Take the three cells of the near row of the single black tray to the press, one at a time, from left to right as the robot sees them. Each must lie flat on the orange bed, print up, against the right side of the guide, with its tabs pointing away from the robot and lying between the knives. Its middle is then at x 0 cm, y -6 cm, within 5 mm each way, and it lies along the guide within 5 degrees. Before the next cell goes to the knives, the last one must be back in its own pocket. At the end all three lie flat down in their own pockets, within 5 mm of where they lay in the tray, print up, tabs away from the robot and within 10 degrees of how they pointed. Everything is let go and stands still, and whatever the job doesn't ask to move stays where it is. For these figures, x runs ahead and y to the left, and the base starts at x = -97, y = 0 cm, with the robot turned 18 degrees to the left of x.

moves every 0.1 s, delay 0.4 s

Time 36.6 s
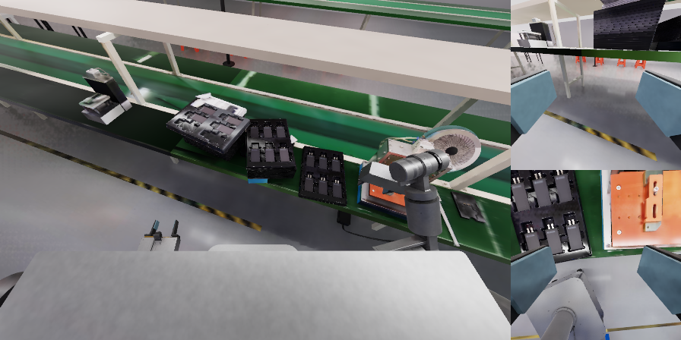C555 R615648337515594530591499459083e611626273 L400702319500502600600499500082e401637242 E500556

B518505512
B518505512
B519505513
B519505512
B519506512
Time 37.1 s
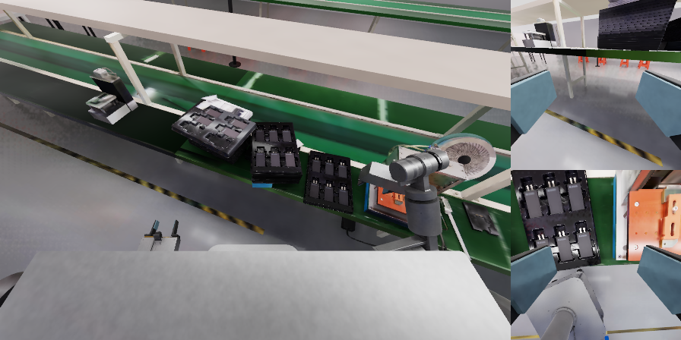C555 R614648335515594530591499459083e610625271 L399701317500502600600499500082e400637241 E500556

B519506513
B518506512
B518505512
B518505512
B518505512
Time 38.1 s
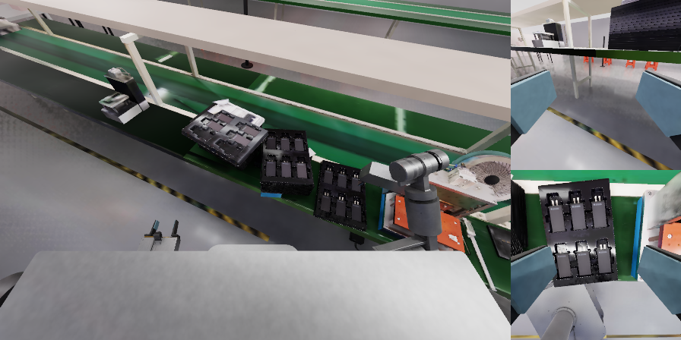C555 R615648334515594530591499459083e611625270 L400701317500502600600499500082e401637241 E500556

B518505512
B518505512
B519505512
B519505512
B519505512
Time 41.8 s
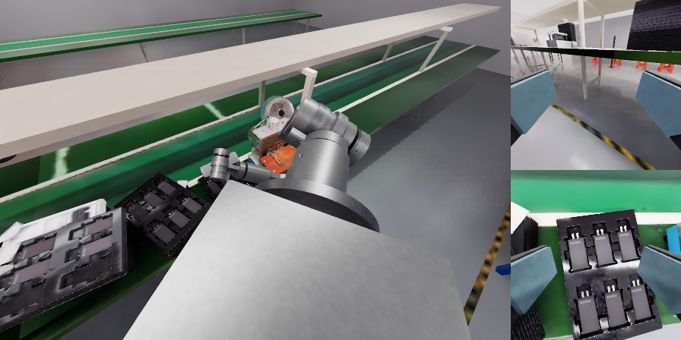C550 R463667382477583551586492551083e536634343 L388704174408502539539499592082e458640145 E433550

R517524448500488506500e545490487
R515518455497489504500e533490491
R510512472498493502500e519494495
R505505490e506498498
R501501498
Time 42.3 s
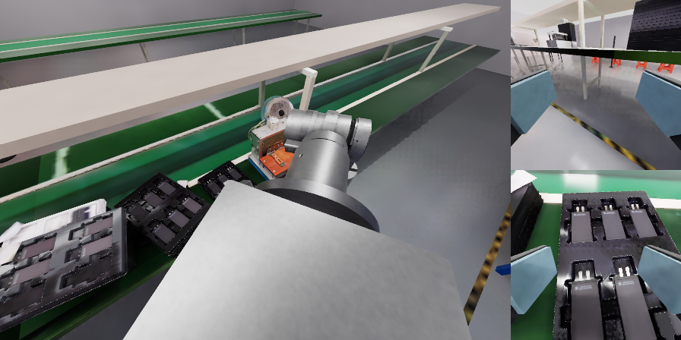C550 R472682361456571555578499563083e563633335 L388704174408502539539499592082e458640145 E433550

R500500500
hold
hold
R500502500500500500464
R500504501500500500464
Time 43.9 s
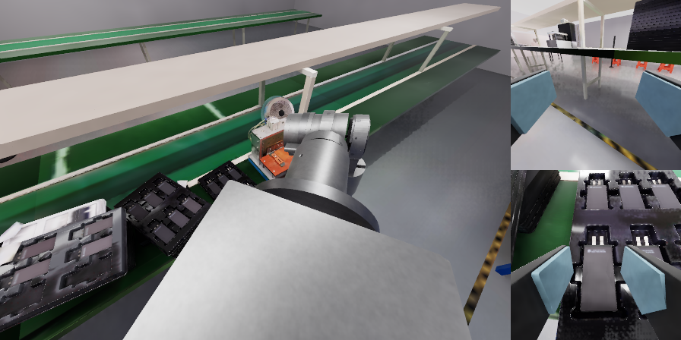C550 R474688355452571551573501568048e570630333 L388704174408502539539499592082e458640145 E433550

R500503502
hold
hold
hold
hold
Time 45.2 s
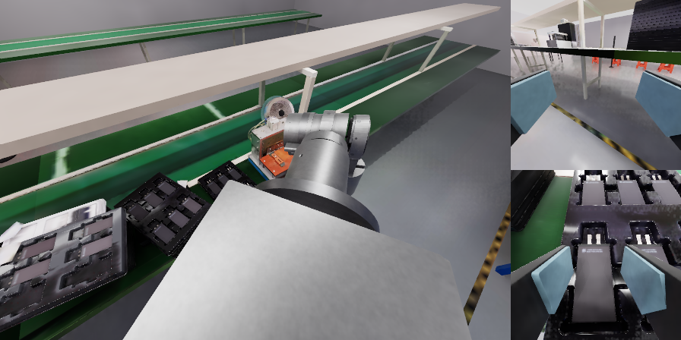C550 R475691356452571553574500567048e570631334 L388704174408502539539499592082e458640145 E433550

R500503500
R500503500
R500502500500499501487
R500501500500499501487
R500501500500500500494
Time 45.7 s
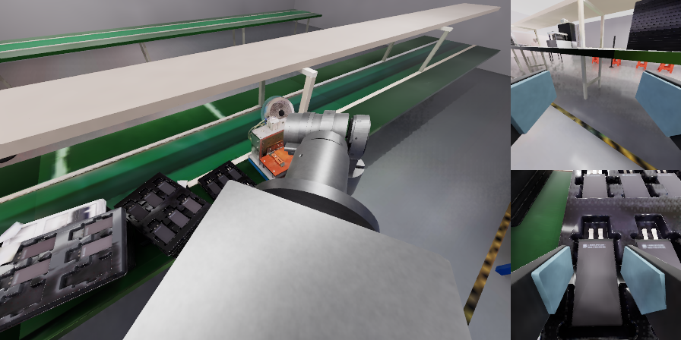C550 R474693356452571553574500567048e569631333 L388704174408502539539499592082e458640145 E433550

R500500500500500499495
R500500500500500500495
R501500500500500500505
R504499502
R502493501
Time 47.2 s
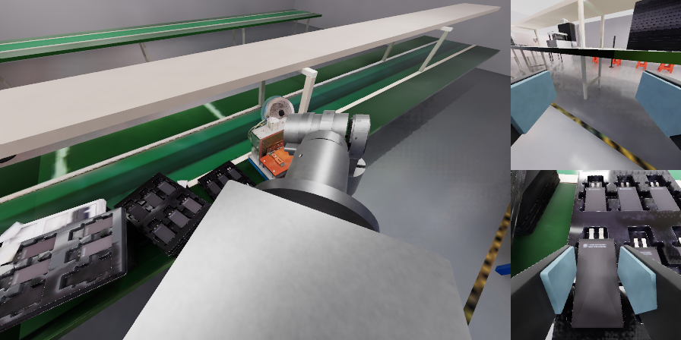C550 R474687355451570552573501568041e572629333 L388704174408502539539499592082e458640145 E433550

R527492517495505505500e533486488
R535487525496506507500e541478485
R543480532498507507500e545472483
R549472537501506506500e546465482
R553464540504505505500e545459482
R554457540507503504500e542454483
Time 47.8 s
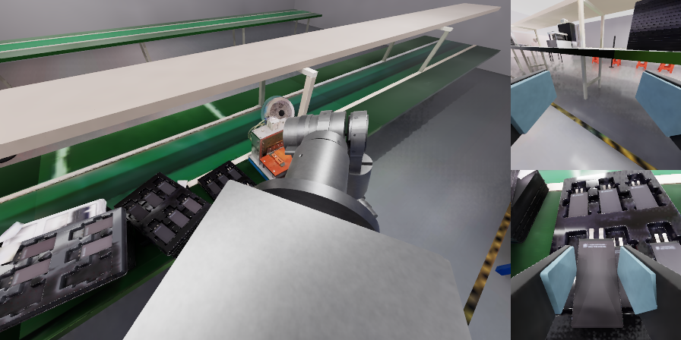C550 R485683364449569551578511562041e585622329 L388704174408502539539499592082e458640145 E433550

R551451537508500502500e538451484
R545450531509498500500e531451486
R536452524509496499500e524454488
R528459516507495498500e518460491
R519468511506496498500e512470493
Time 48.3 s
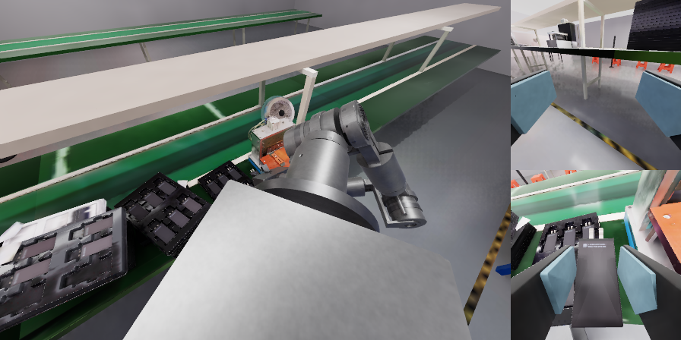C550 R512661385445559560580515559041e607601320 L388704174408502539539499592082e458640145 E433550

R511482506504498498500e506483496
R504494502e502495499
hold
hold
hold
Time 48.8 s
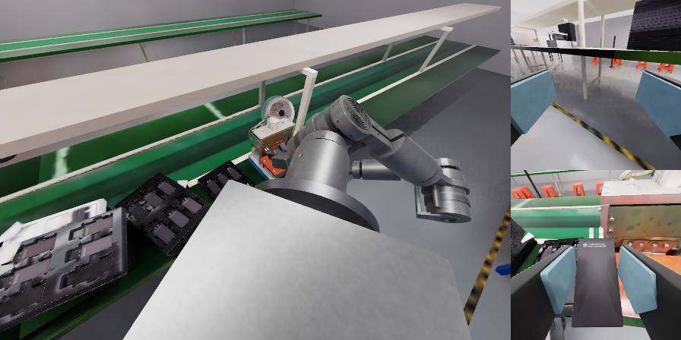C550 R525641393442552563575505565041e616583316 L388704174408502539539499592082e458640145 E433550

hold
R504506503498500499500e501498506
R516520513495502495500e503495518
R531532527493504492500e503491530
R540535536492505491500e503487538
R543529541492507490500e501486539
R536519538494507492500e499488534
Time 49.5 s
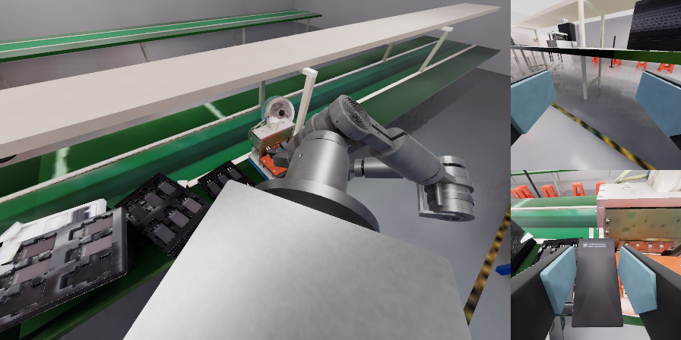C550 R528644395445556562577505564041e617580319 L388704174408502539539499592082e458640145 E433550

R522510525498504495500e498492522
R508503510e499497508
R501501502
hold
hold
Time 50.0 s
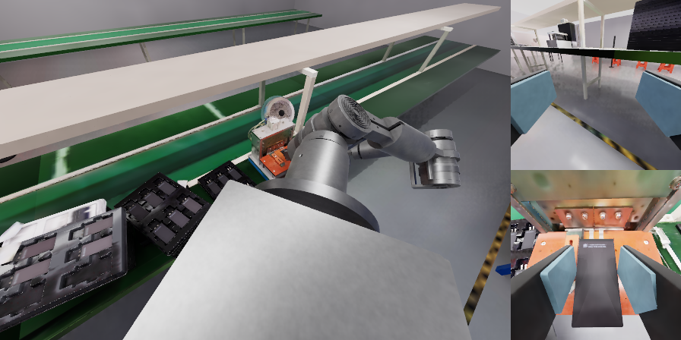C550 R547658414461571559584501554041e618575334 L388704174408502539539499592082e458640145 E433550

hold
R498505502
R496509505
R497506503
R497505503
R496508504
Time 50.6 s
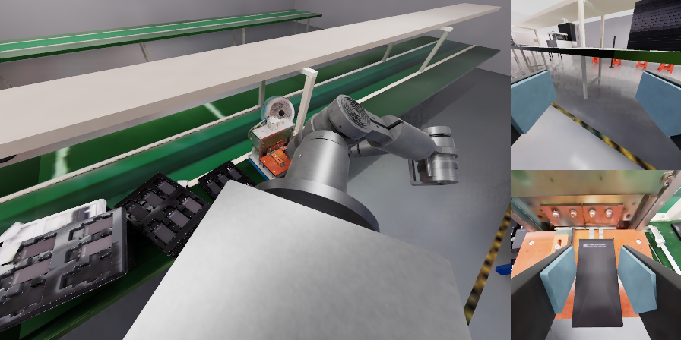C550 R548658414462571559584500554041e617574336 L388704174408502539539499592082e458640145 E433550

R496507503
R497506503500499500500
R497506503
R497506503
R497505503
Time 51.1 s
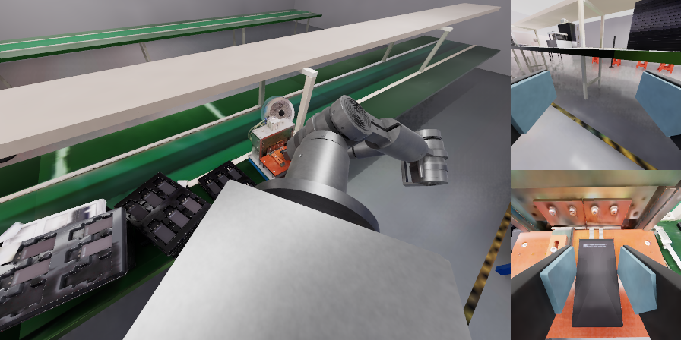C550 R546662416461571559584500555041e616578338 L388704174408502539539499592082e458640145 E433550

R497504502
R497504502
R498504502
R498503502
R498502502
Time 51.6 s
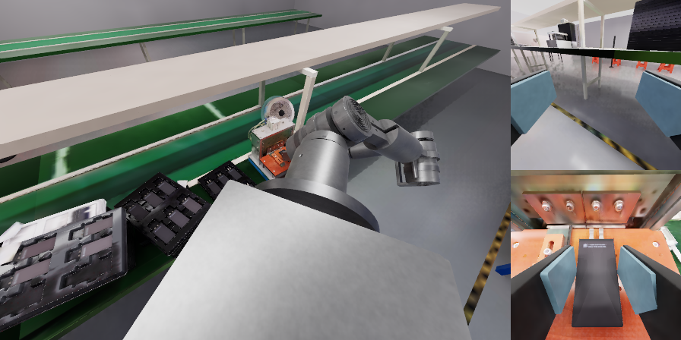C550 R544665418461571559583500555041e615581340 L388704174408502539539499592082e458640145 E433550

R498500503
R498500503
R499501503
R499501503
R498500502
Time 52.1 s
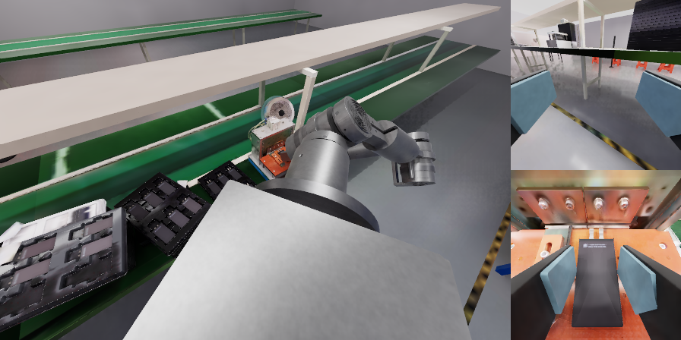C550 R543666419461571559583500556041e614582342 L388704174408502539539499592082e458640145 E433550

hold
R499500502
R499501502
R499501502
R499500502
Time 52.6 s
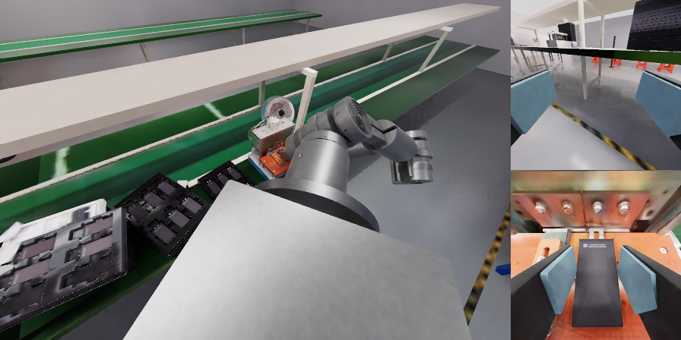C550 R542666420461571559583500556041e613582343 L388704174408502539539499592082e458640145 E433550

R498500503
R498501503
R499500502
R499500501
hold
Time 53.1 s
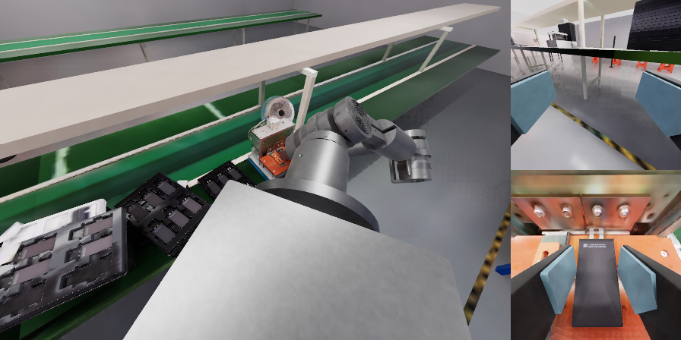C550 R542666421461571559583500556041e613582344 L388704174408502539539499592082e458640145 E433550

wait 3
R499501501
R498502503501499501500
R499502502501499501514
R500501501500500500506
hold
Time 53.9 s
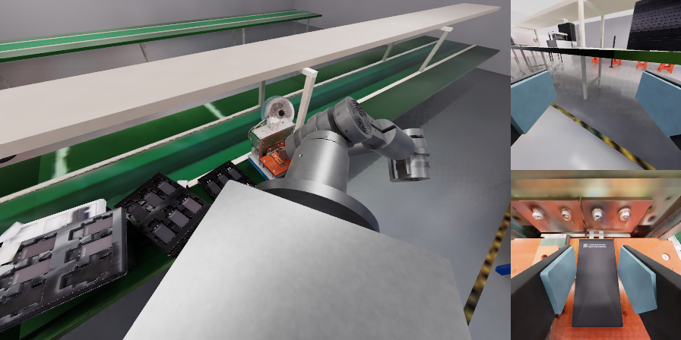C550 R541666422461571559583500556041e613583345 L388704174408502539539499592082e458640145 E433550

hold
hold
hold
hold
R501496501
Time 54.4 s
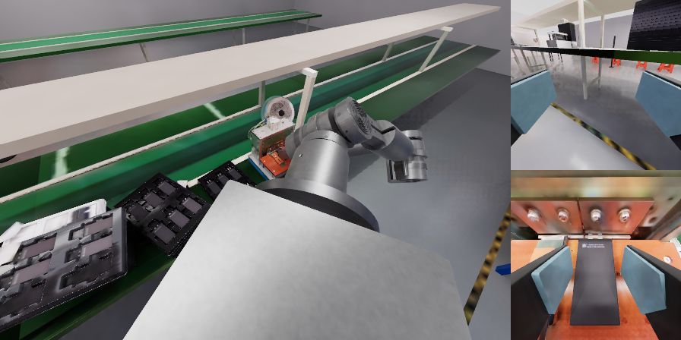C550 R541667423460570559583500556048e612583345 L388704174408502539539499592082e458640145 E433550

R502491502499501499500
R501494501499501499473
R500499500500500500473
R500501500500500500487
hold
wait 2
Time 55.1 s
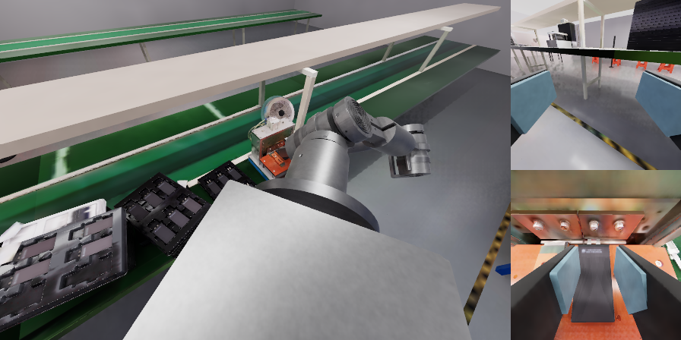C550 R541664424461571559583500556025e613580347 L388704174408502539539499592082e458640145 E433550

hold
R500502499
R500505499
R500504499
R500503500
R500503500
R500502500
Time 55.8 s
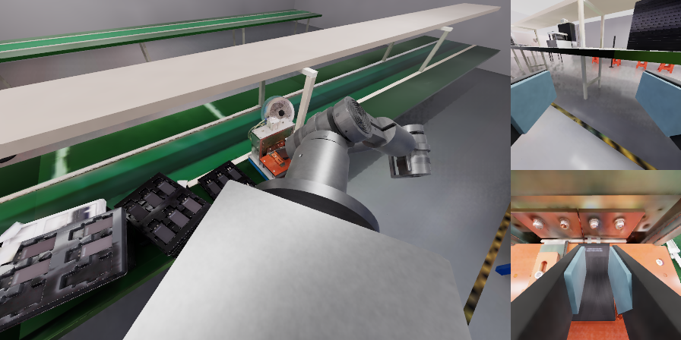C550 R541665423461571559583500555022e613581347 L388704174408502539539499592082e458640145 E433550

R500502500
hold
R497501499
R494501497
R494500497
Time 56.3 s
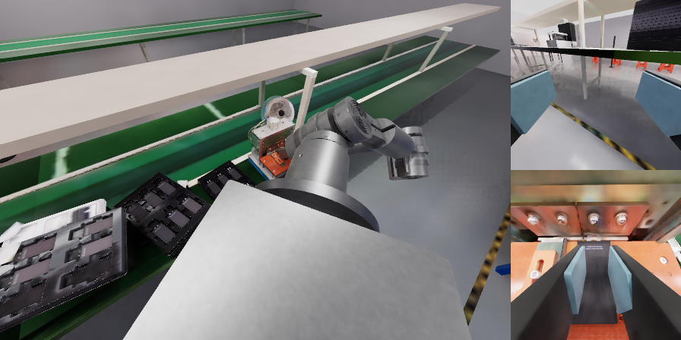C550 R541666423461571559583500555022e612582347 L388704174408502539539499592082e458640145 E433550

R494500497
R495500497
R495501497
R496501497
R496500498
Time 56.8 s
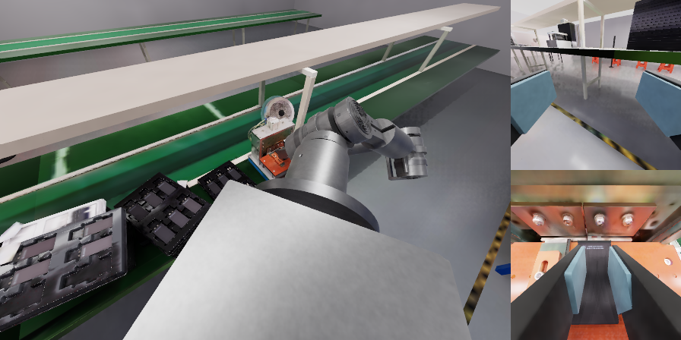C550 R540666423462571559583499555022e612583347 L388704174408502539539499592082e458640145 E433550

R496500498
R496501498
R497501498
R501496500
R505491502
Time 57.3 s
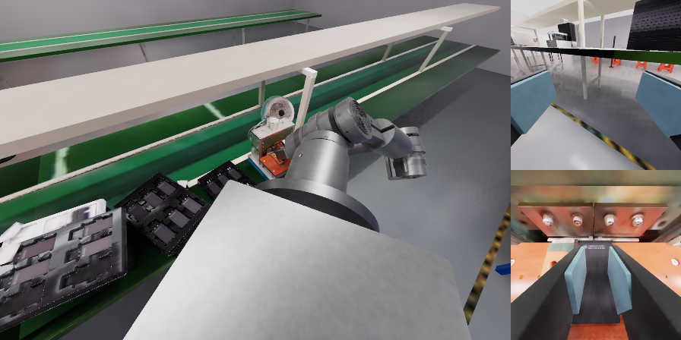C550 R537666422462571559583499555021e612583348 L388704174408502539539499592082e458640145 E433550

R503494501
R502500500
hold
hold
hold
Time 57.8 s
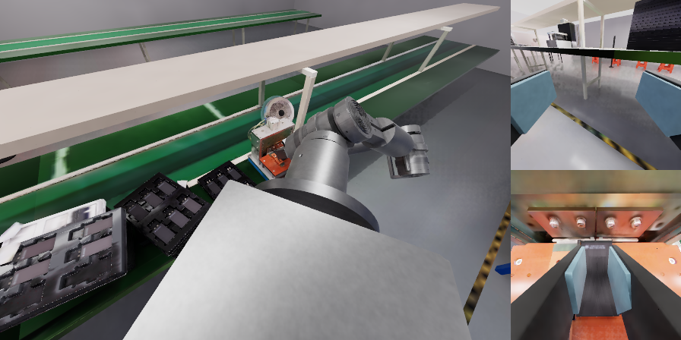C550 R538664421461571559583499555021e612582348 L388704174408502539539499592082e458640145 E433550

R501503503
R503506505
R502505503
R501504500
R500503499
R500502500
R500502500
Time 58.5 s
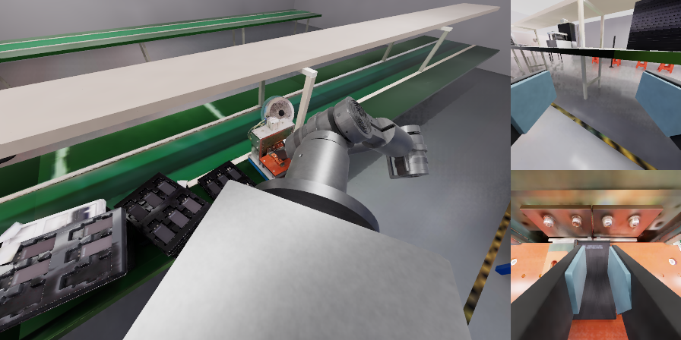C550 R538665422461571559583500556021e612582348 L388704174408502539539499592082e458640145 E433550

R500503500
R504502501
R508500503
R507500502
R506501502
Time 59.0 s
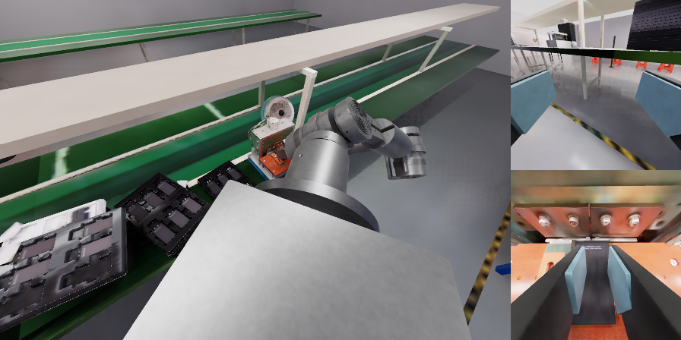C550 R538666423461571559583500556021e612583348 L388704174408502539539499592082e458640145 E433550

R507501502
R507501502
R506501502
R506500502
R505500502
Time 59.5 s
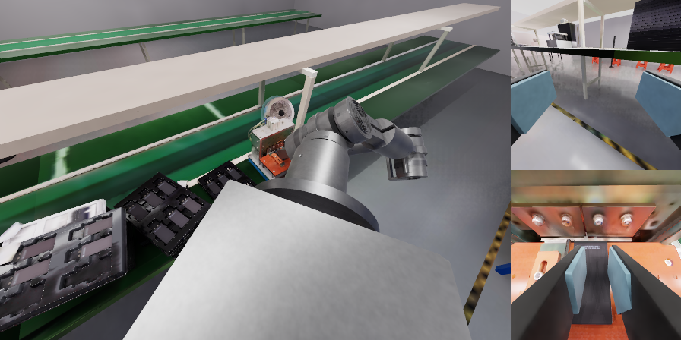C550 R541666424460570559583500556021e612582346 L388704174408502539539499592082e458640145 E433550

R505501502
R503501501
R498497499
R495493498
R494494498499500500526
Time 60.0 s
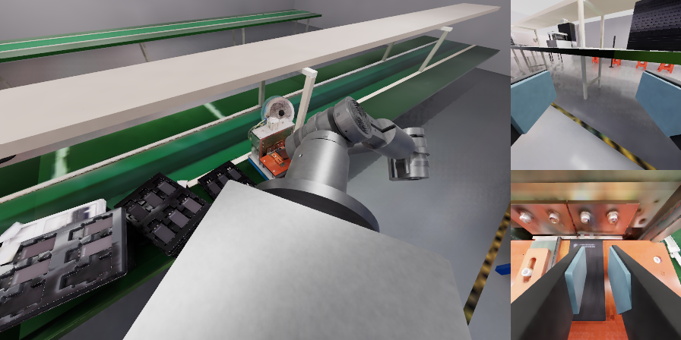C550 R543666425460570559583500556021e613581346 L388704174408502539539499592082e458640145 E433550

R493496499499500500526
R496498500500500500512
hold
hold
hold
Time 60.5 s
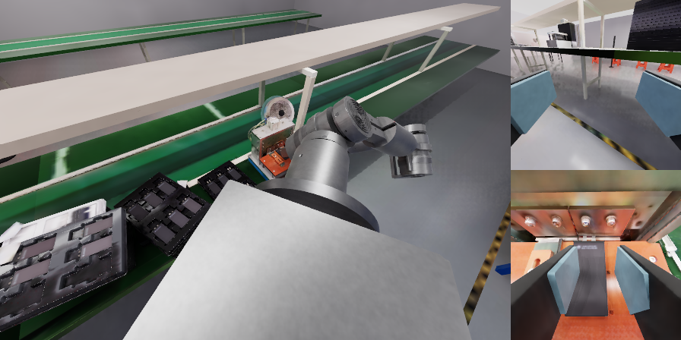C550 R542664424461571558583500555047e613580347 L388704174408502539539499592082e458640145 E433550

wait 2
R499504500
R498506499
R497507499
R497507499
R497505499
R498503499
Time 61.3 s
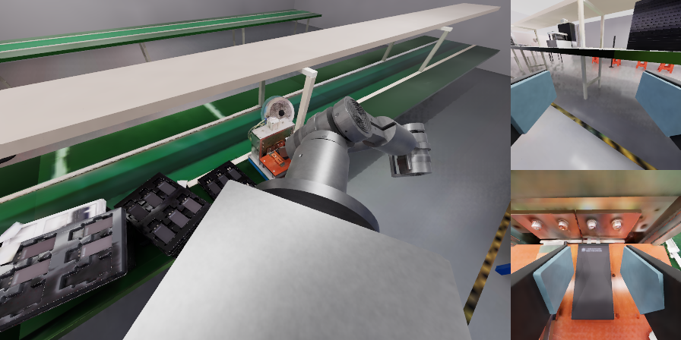C550 R541665424461571558583501555047e613580348 L388704174408502539539499592082e458640145 E433550

R499502500
hold
R500501500500500500488
R500501500500500500488
R500501500500500500495
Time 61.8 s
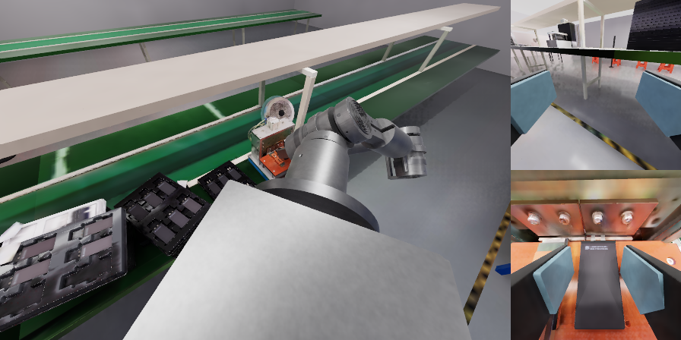C550 R540667423461571558583501555047e612582348 L388704174408502539539499592082e458640145 E433550

R500501500500500500495
R500500500500500500495
R503499495500500500505
R506499491
R505500493
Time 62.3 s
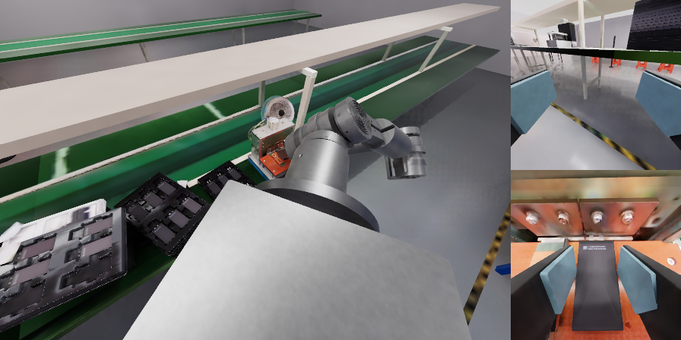C550 R540667424461571558583501555041e612583347 L388704174408502539539499592082e458640145 E433550

R505499494
R505498493
R505499493
R503500496
R502495498
